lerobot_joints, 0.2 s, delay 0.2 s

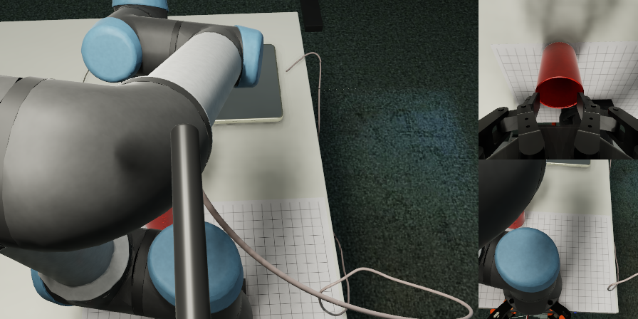R joints -192 -105 138 -94 -95 -9, 211 73 117, -47 1 -88, -3 -100 0, 47. Camera -338 -38 918, 58 -3 -81, -5 -100 0
{"j1.pos": -191.6, "j2.pos": -105.4, "j3.pos": 137.7, "j4.pos": -94.3, "j5.pos": -94.8, "j6.pos": -8.9, "grip.pos": 55}

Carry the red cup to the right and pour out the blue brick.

{"j1.pos": -189.7, "j2.pos": -90.7, "j3.pos": 128.4, "j4.pos": -81.3, "j5.pos": -96.3, "j6.pos": -6.0, "grip.pos": 99}
